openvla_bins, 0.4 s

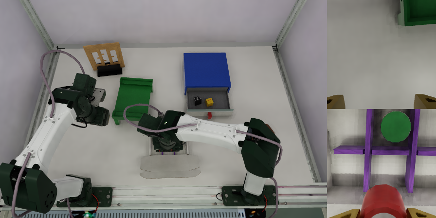R 13 138 913, -1 35 94, 100 -4 2, 29. L -246 36 904, 6 26 97, 99 14 -9, 47. Camera 954, -1 -50 -87

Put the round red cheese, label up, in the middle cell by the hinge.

128 128 128 128 128 129 62 128 128 128 128 128 128 131
